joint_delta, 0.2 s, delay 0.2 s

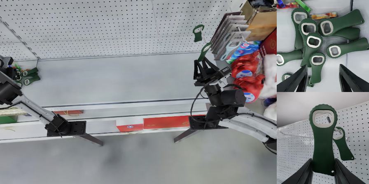R joints 58 18 15 35 27 -14, 173 -264 367, 78 40 48, 48 -88 -3, 35. L joints 49 115 93 -56 7 47, 298 715 87, 24 8 -97, 3 -100 -8, 52. Camera -187 -3 928, 39 -1 -92, -4 -100 -1

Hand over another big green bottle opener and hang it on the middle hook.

R480500509488483498465 L526567570396451582501
